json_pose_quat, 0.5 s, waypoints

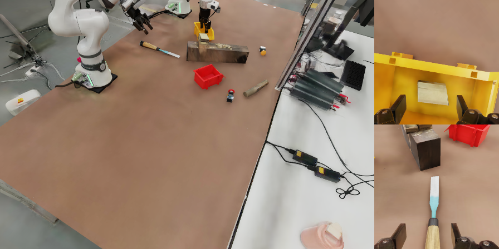R 65 -79 134, 71 8 -70, 11 -99 1, 62. L 319 275 55, 5 7 -100, 80 -60 0, 68. Camera 848 -1162 870, -23 56 -80, 89 45 6
{"right": {"position": [0.065, -0.079, 0.134], "rotation": [0.019, -0.919, -0.053, -0.390], "gripper": 0.062}, "left": {"position": [0.319, 0.275, 0.055], "rotation": [0.017, -0.893, -0.449, -0.038], "gripper": 0.068}}

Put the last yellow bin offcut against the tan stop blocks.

{"right": {"rotation": [0.018, -0.919, -0.053, -0.390]}, "left": {"position": [0.315, 0.272, 0.014], "rotation": [0.017, -0.890, -0.454, -0.039]}}
